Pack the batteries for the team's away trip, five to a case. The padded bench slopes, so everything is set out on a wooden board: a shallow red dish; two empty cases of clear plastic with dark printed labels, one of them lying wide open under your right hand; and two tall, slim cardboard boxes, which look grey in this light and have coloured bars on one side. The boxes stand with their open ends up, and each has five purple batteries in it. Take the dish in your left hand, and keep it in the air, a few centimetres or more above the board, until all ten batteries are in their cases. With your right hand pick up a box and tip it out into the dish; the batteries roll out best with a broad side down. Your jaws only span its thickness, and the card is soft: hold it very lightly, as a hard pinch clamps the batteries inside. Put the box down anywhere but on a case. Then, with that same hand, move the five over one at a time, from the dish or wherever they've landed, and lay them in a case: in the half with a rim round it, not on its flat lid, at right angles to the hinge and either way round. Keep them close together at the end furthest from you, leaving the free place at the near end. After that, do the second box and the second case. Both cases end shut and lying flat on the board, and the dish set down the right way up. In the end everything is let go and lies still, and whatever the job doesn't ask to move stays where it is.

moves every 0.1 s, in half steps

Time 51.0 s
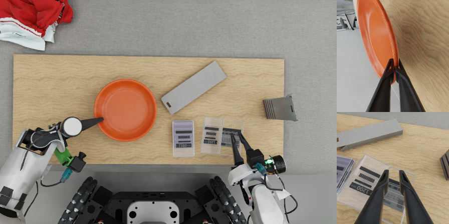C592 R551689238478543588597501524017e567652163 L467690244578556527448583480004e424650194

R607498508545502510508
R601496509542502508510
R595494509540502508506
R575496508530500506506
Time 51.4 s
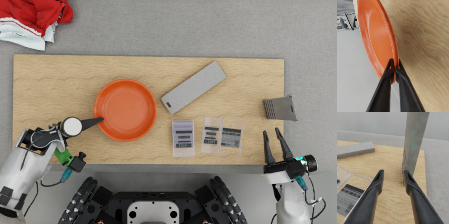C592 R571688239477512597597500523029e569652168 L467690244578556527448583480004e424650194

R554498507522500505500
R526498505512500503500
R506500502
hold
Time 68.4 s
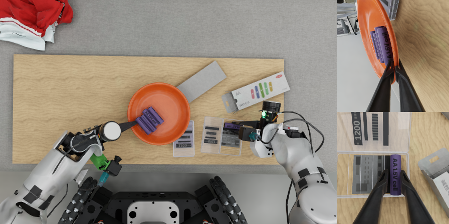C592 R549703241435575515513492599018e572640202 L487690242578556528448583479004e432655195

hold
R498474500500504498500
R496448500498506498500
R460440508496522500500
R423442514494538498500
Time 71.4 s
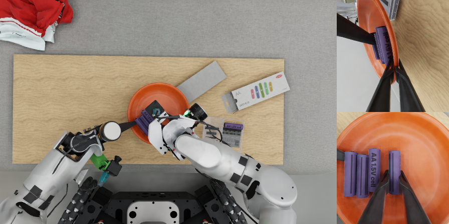C592 R500692250463582543575500566013e553648210 L487690242578556528448583480004e432655195

R498498500500500502495
R498498500500500502495
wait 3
R506478498502496500490
R512458497502492500490
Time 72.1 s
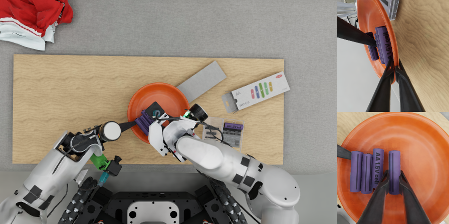C592 R500689249461582542574500568013e556646209 L487690242578556528448583480004e432655195

R546462492504482502490
R573474480506470502490
R595498477506468500490
R599512475506466502490
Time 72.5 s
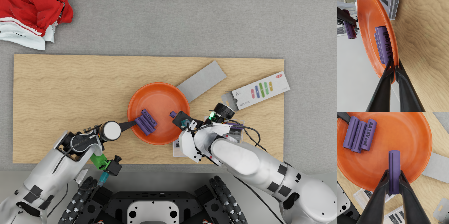C592 R512684246451579537559498581013e569641206 L487690242578556528448583480004e432655195

R601522471506462502490
R601528471506460500490
R601532473506462500490
R599532473506464502490
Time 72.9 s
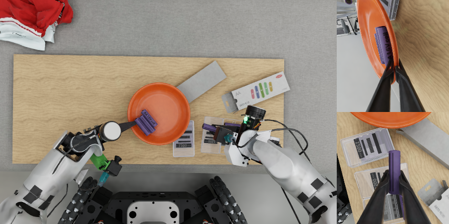C592 R535690240438575523527494596013e579634198 L487690242578556528448583480004e432655195

R591536473504468500490
R581540478504470500490
R547542487502484500490
R516544497
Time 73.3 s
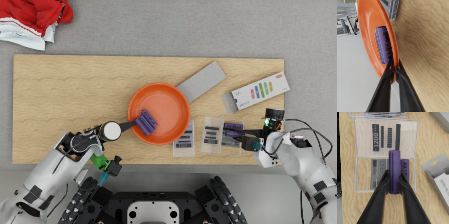C592 R548698236435574514511491599013e578635198 L487690242578556528448583480004e432655195

R504526500
R500508498
hold
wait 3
R500508498500502500490
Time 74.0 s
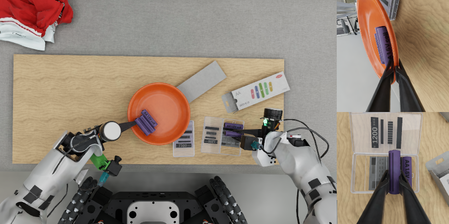C592 R548700236435575514512491599013e577638199 L487690242578556528448583480004e432655195

R500514496500504502490
R502518498
R504520498
R500512504
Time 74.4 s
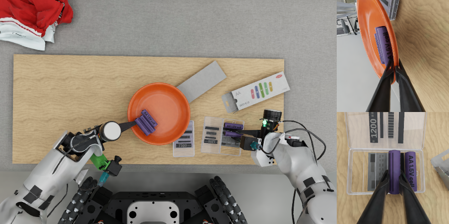C592 R549704236434574515513491599013e575640199 L487690242578556528448583480004e432655195

R499506510
R499502512
R501500510e493494518
R500500504500500500514e497490516
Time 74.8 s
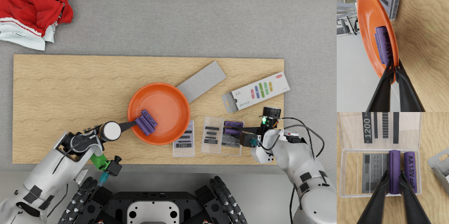C592 R549704237434574515514492599014e573640201 L487690242578556528448583480004e432655195

R500500502500498498505
hold
hold
hold
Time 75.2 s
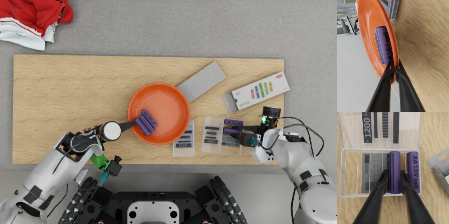C592 R549704238434574515513492599018e574639202 L487690242578556528448583480004e432655195

hold
R500476502500502500500
R500452502500506500500
R472442507498520498500
R442440509496530496500
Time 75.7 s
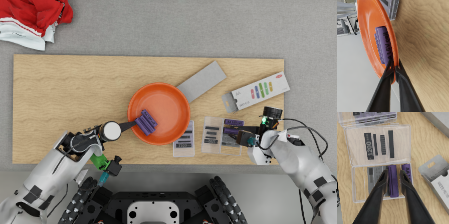C592 R544695238437575520523493597018e578634200 L487690242578556528448583480004e432655195

R420448510494534498500
R409460513494538498500
R401466513494538498500
R399466513492538498500
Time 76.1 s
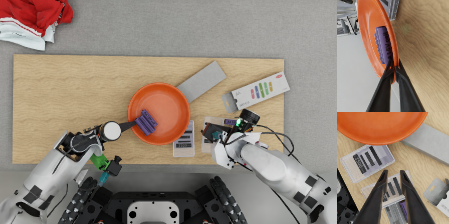C592 R525687242448579534551497586018e576634202 L487690242578556528448583480004e432655195

R397472513492538498500
R394480512494536498500
R398492509494534500500
R404500511494532500500
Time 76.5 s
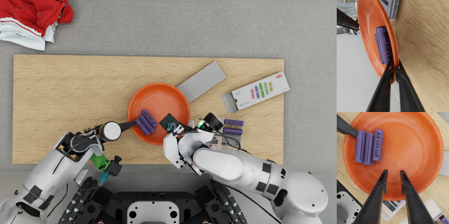C592 R504684244461581543573499568018e563642210 L487690242578556528448583480004e432655195

R434514507496518498500
R460522502e456530494
R484516501e479522489
R496506496
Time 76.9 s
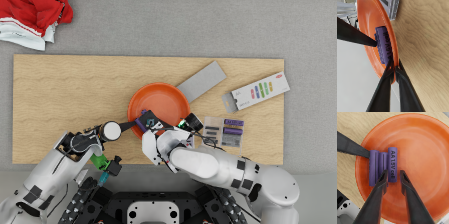C592 R497687245463582544576500565018e554647211 L487690242578556528448583480004e432655195

hold
hold
R500508502
R498516502
R496516502
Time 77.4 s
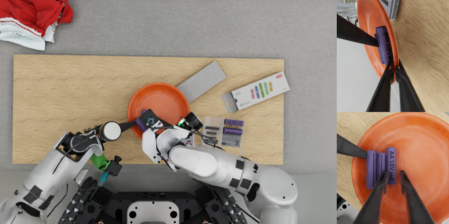C592 R497689246463582544577499564018e553647210 L487690242578556528448583480004e432655195

R496512502
R489508513
R481506523e472510499
R502504504e497512488
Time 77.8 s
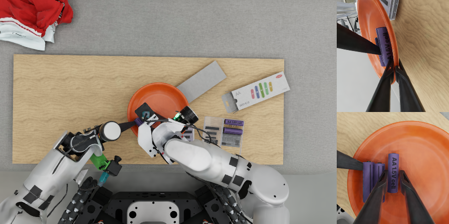C592 R495690249463582544576499565017e550648210 L487690242578556528448583479004e432655195

R525506477
R516510491
R493510514
R489502513500500502490
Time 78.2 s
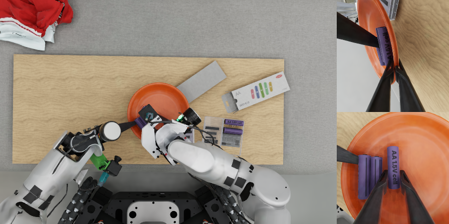C592 R496692248463582544577500564015e551649209 L487690242578556528448583479004e432655195

R496498502500500502490
R500500500500500500495
R500500500500500500495
R500500500500500500495
hold
R508478498500498500490
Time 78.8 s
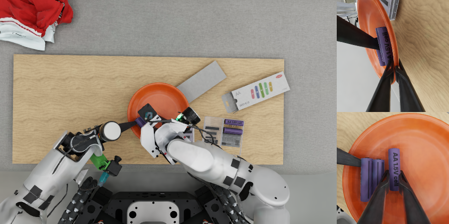C592 R496691248463582543576500565013e552649209 L487690242578556528448583479004e432655195

R514456495502494500490
R548462489506480502490
R579476478506468502490
R601496473506466500490
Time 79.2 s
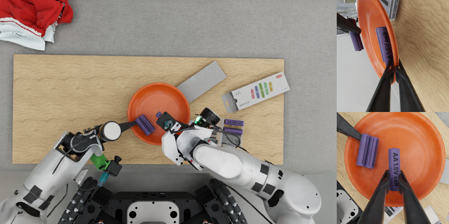C592 R507684245454580539563498578012e565643206 L487690242578556528448583479004e432655195

R603508471506464502490
R604520468506462502490
R602526469506460502490
R604532468506462500490
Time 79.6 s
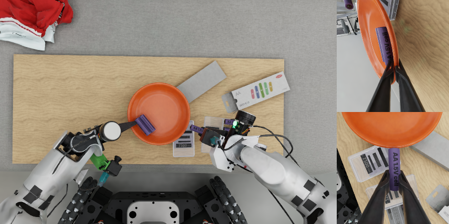C592 R528688238441576527536495593012e578636198 L487690242578556528448583479004e432655195

R604532468506462500490e526482467
R597536471504466500490e513492479
R587538473504470500490
R555540485502482498490
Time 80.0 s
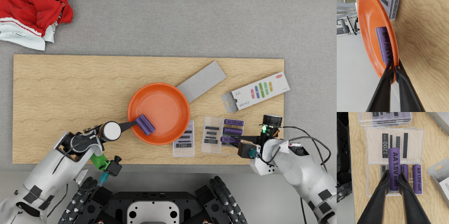C592 R547696233436575515512491599012e581634194 L487690242578556528448583479004e432655195

R526540497
R506524498
R500508498
hold
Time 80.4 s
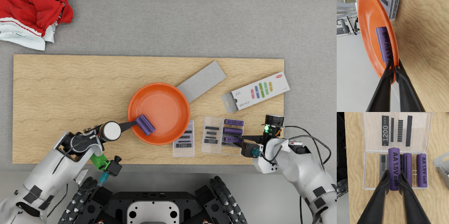C592 R549699232436575514511491599012e579637195 L487690242578556528448583479004e432655195

hold
R500508498500502502490
R498516496498506502490
R500518496
R504518498
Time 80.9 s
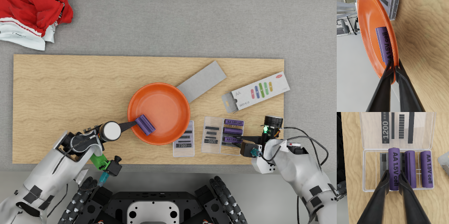C592 R549702232436575515514492599012e578638195 L487690242578556528448583479004e432655195

R502512506
R499508512
R499502512
R499500510e495494518
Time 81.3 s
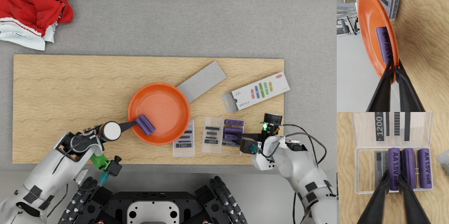C592 R549704234436575515514492599012e576640197 L487690242578556528448583479004e432655195

R500500506500500500514e497490516
R500498504502498500505
hold
hold
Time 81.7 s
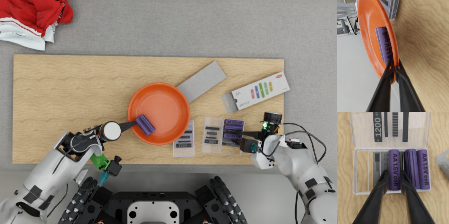C592 R549704234435575515514492599018e576638198 L487690242578556528448583479004e432655195

hold
hold
R500476500500504498500
R500452500498506498500
R468444508498518500500
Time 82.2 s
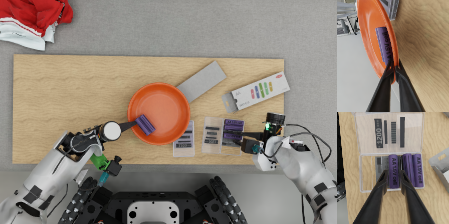C592 R549699234436575516516493598017e579635197 L487690242578556528448583479004e432655195

R435446511496530498500
R414454511494534498500
R405462513494538498500
R396466511492538500500
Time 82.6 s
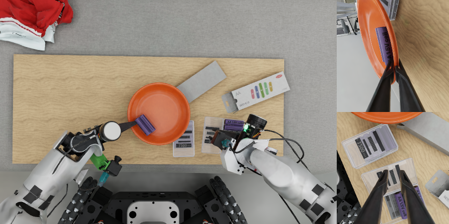C592 R530689238446578531546496589017e579634197 L487690242578556528448583479004e432655195

R396466511492536500500
R395472514494536498500
R393478514494536500500
R394490512494534500500
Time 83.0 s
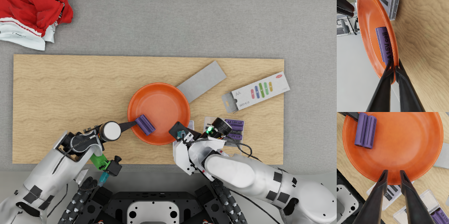C592 R509684241459581542570499572017e567642205 L487690242578556528448583479004e432655195

R403500513494532500500
R430512506496518500500
R458522502e453532490
R482516501e477524485
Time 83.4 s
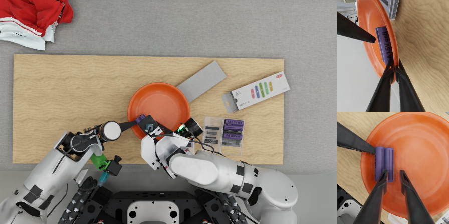C592 R496687243464582545577499563017e554649208 L487690242578556528448583479004e432655195

R494506496
hold
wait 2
R498508498
R496514498
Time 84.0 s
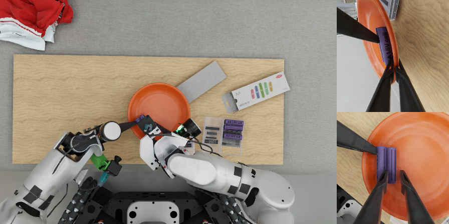C592 R496688243464582544578500563017e553650207 L487690242578556528448583480004e432655195

R496514500
R496512502
R489508513e482512493
R481506523e470510498
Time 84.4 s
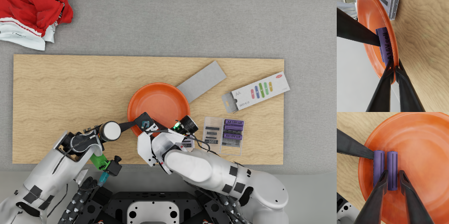C592 R494690245464582545577499563017e551651206 L487690242578556528448583479004e432655195

R500504502
R523504477
R514508491
R495510514
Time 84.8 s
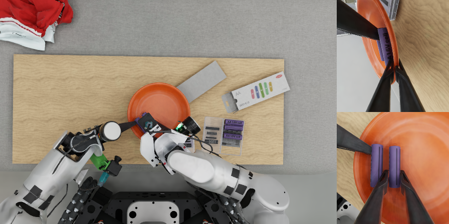C592 R495691244464582544577500563016e551652205 L487690242578556528448583480004e432655195

R491502513500498502491
R496498504500498502491
R498498502500500500495e496508492
R500500502500500500495e495508490
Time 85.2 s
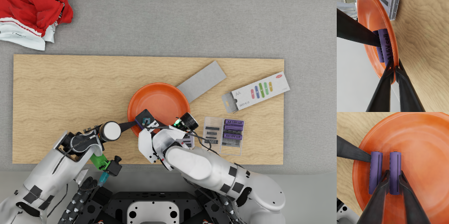C592 R495691246463582544577500564013e549653205 L487690242578556528448583480004e432655195

R500502496500500500495
hold
hold
hold
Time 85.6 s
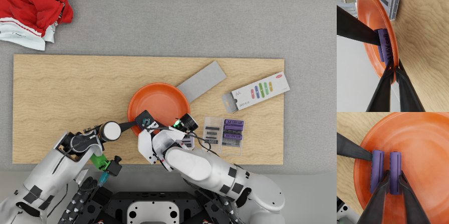C592 R494691245463582544577500564013e549653205 L487690242578556528448583480004e432655195

hold
hold
hold
hold
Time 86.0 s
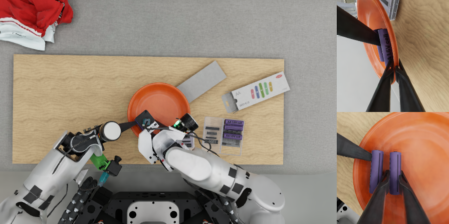C592 R495691245464582544577500564013e550653205 L487690242578556528448583480004e432655195

R506478498500498502490
R512454497500494502490
R550462489504480502490
R581478478508466502490
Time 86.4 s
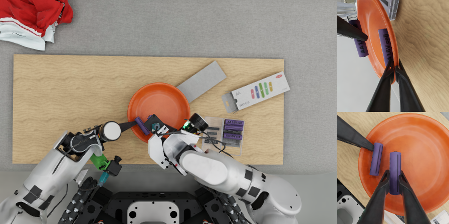C592 R501684243456580541568500573013e559650203 L487690242578556528448583480004e432655195

R601500473506464500490
R605510470506464502490
R607520470506464502490
R604526468506462502490
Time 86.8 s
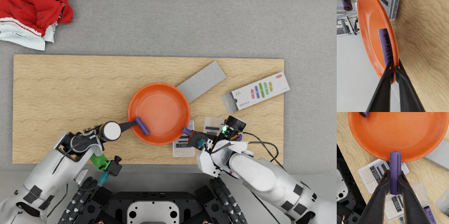C592 R522686236443577530543497590013e576641195 L487690242578556528448583480004e432655195

R606532468506462500490
R604534468506462500490
R597534471506464502490
R589536473504466502490
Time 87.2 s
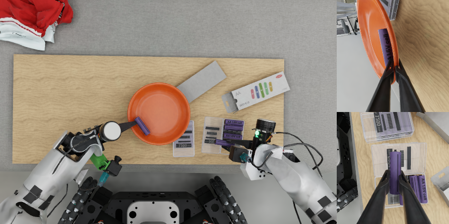C592 R543693230435574516515491599013e582635191 L487690242578556528448583480004e432655195

R555540483502482500490
R522542495
R504526498
R500508498
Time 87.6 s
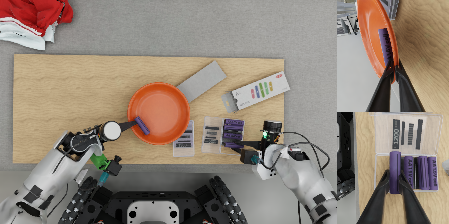C592 R548699229434574514510491599013e580637191 L487690242578556528448583480004e432655195

hold
hold
R498506500
R498514500500500502490
R500518500
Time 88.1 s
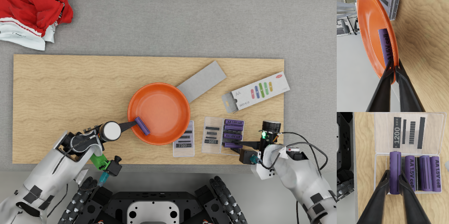C592 R548701228434574514510491599013e579639192 L487690242578556528448583480004e432655195

R502518500
R502512508
R501506514e491500522
R499502514e493494522
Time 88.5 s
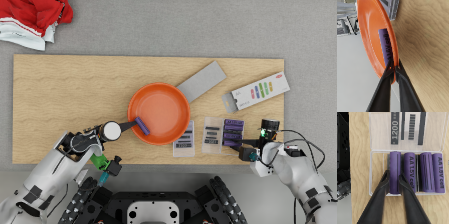C592 R548704230434574513510492599013e578640194 L487690242578556528448583480004e432655195

R501500514
R500500508500500500514
R500498502500500500505
hold
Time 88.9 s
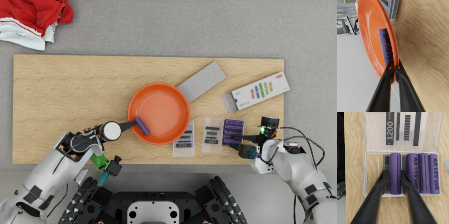C592 R548704231434574513510491599019e577639195 L487690242578556528448583480004e432655195

hold
hold
hold
R500476502 L504500496500490500497
R498454500 L507500490500478500497
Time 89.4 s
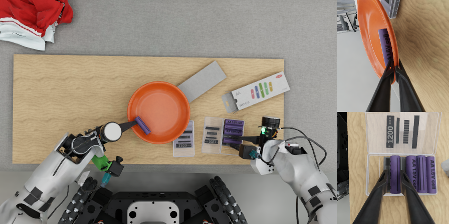C592 R548700231434574513510492599018e579638195 L487690242576556533449583477004e432656193

R470448506498506498500 L509502483498474498497
R442450509494510494500 L509502485498474498497
R422452508496508496500 L509502485498472500497
R416456510496510496500 L509500485500472500497
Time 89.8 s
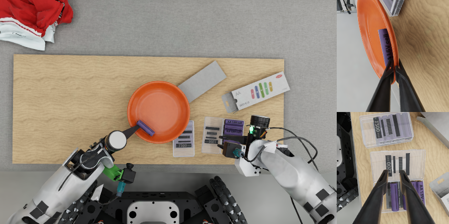C592 R535690233438577515518495598018e580634195 L489690239568556548455583467004e434658186

R408462511494510496500e482506531 L509500483500472498497
R404466511496510496500e472514540 L509502483498472498497
R402474511496510496500 L509502485498472500497
R400478511496510496500 L509500485500472500497
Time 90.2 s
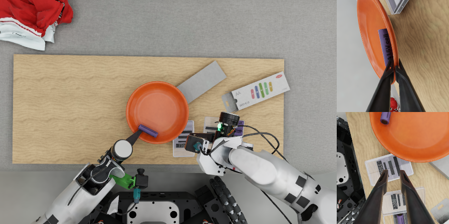C592 R516685235444581517527498596018e574638202 L491690237556556561464583458004e439661179

R404488509496510498500 L509500485500476498497
R410498509496508498500 L509502487498480498497
R436512507 L506500494498488500497
R458520504 L502500496
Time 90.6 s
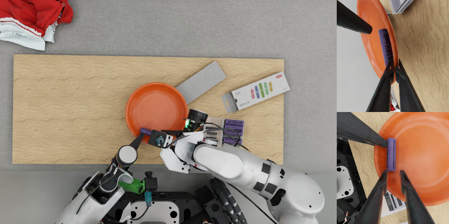C592 R500685237446582518531500595018e563643209 L492690235548556567469583453004e443662175

R480514501 Le490498507
R494504498 Le490498507
hold
hold
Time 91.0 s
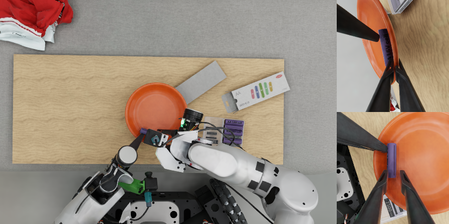C592 R499686237446582518531500595018e561644209 L492690235548556567469583453004e442662175

hold
hold
R492502496
R486502495
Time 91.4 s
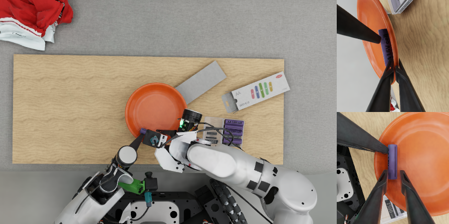C592 R498686237445582518531500595018e561644209 L492690235548556567470583453004e442662175

R488508497
R492516500
R492516500
R490512501
